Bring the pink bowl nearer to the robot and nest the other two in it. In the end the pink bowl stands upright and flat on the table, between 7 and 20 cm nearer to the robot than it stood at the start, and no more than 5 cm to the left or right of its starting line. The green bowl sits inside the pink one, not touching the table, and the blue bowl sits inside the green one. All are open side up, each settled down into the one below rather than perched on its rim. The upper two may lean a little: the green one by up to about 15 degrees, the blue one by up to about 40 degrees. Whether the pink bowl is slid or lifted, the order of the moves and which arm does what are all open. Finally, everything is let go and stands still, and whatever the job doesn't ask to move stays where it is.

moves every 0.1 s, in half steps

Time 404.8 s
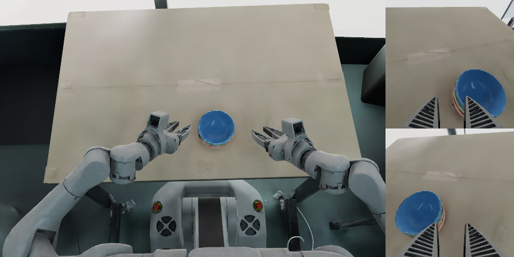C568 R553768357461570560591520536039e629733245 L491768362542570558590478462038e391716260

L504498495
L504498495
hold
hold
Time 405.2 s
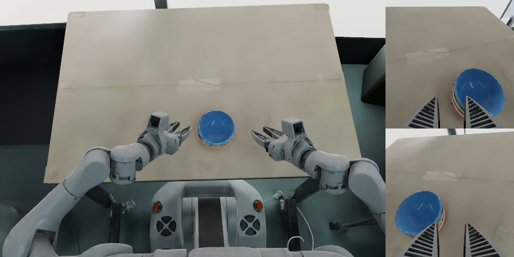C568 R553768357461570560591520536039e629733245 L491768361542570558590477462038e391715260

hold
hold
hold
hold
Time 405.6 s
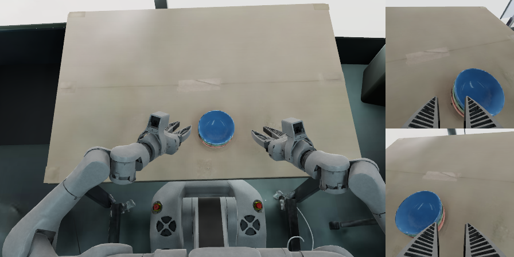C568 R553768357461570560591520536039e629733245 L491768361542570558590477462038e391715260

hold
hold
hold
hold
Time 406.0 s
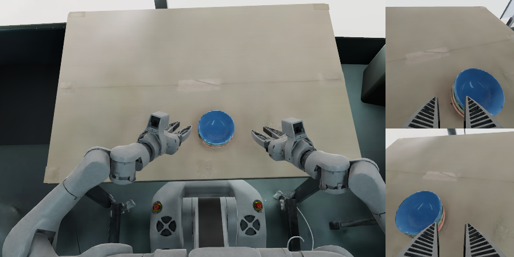C568 R553768357461570560591520536039e629733245 L491768361542570558590477462038e391715260

hold
hold
hold
hold
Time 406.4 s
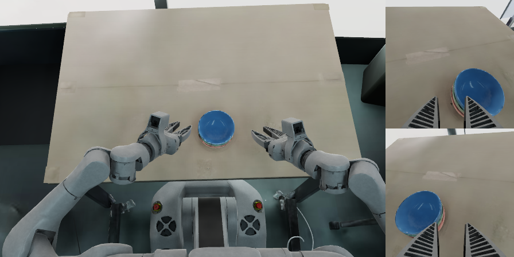C568 R553768357461570560591520536039e629733245 L491768361542570558590477462038e391715260

done
